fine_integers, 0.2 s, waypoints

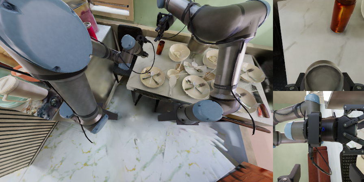R 531 -124 274, -77 62 -18, 14 -12 -98, 79. L 523 -45 115, 54 -38 -75, -55 -84 3, 62. Camera -70 3 648, 38 2 -92, 2 -100 -1
53136,-12375,27417,-16255,-7779,6466,7874,52318,-4530,11488,26278,-7672,9837,6194

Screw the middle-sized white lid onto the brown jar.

53144,-12382,27399,-16237,-7772,6467,7918,51511,-5419,14989,24730,-7381,12062,4850
